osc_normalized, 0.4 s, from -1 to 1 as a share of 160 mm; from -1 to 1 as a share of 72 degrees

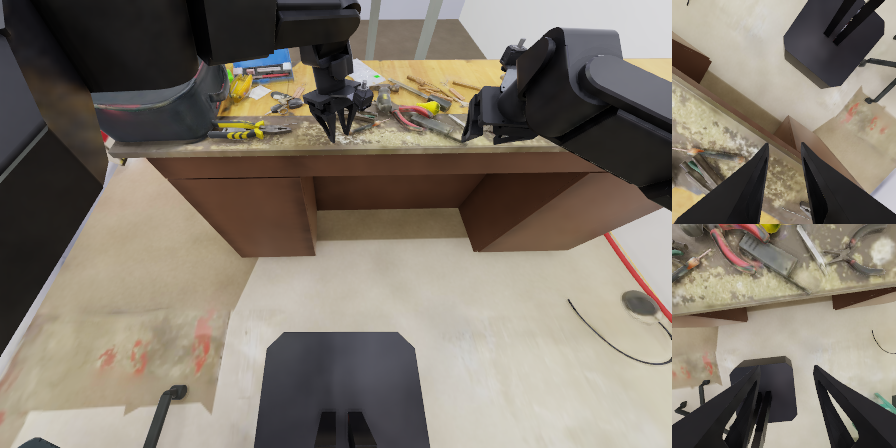R 585 -261 122, 34 -4 -94, -10 -99 0, 59. L 646 15 83, -21 -17 -96, -61 79 -1, 36. Base. Camera 220 25 418, 50 -1 -87, 0 -100 0

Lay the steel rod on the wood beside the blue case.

[0.000, 0.000, 0.000, 0.000, 0.000, 0.000, -0.17, 0.000, 0.000, 0.000, 0.000, 0.000, 0.000, 0.28, 0.131, -0.001, 0.001]
